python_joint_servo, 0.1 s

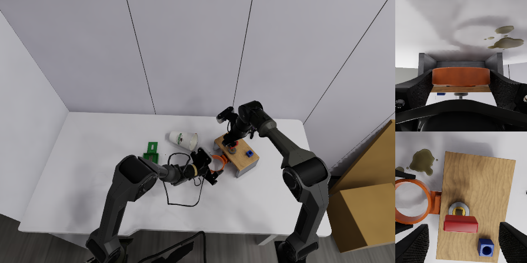R joints 23 108 -94 -2 68 -18, 393 -140 177, 16 6 -98, 64 -76 6, 67. L joints -42 123 -55 23 -35 -9, 341 -64 57, 46 -71 -53, 84 54 1, 82. Camera -116 30 977, 56 -2 -83, -2 -100 1
right.servo_j([0.403, 1.889, -1.649, -0.037, 1.186, -0.309])
right.gripper.move(0.067)
left.servo_j([-0.732, 2.154, -0.955, 0.409, -0.614, -0.163])
left.gripper.move(0.082)

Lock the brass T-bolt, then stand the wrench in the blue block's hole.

right.servo_j([0.403, 1.911, -1.654, -0.038, 1.195, -0.290])
right.gripper.move(0.068)
left.servo_j([-0.731, 2.140, -0.954, 0.419, -0.606, -0.172])
left.gripper.move(0.041)
